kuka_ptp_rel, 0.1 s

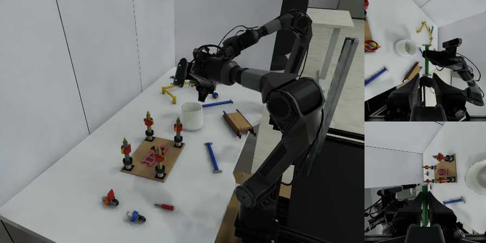R joints 29 85 -52 88 40 -23, 285 -7 222, 30 88 -37, -4 -37 -93, 12. L joints -27 71 -60 -50 52 -10, 230 47 253, 20 -79 -58, 0 -59 81, 31. Camera -31 842 643, 34 -77 -55, -91 -41 0

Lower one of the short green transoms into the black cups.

R: GRIP(2.0)
L: PTP_REL {A1 -0.06, A2 -0.05, A3 -0.06, A4 0.08, A5 0.02, A6 -0.14}
L: GRIP(31.7)
